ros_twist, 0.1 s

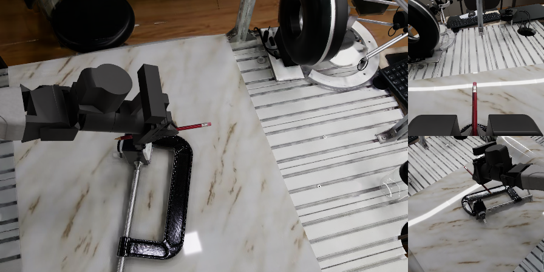R 547 37 173, 88 -1 -48, -6 -99 -9, 5. Camera 482 -291 819, 17 42 -89, 96 -25 7

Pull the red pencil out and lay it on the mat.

twist: {linear: {x: -0.080, y: 0.000, z: -0.015}, angular: {x: -0.01, y: 0.04, z: 0.28}}
gripper: {position: 0.000}
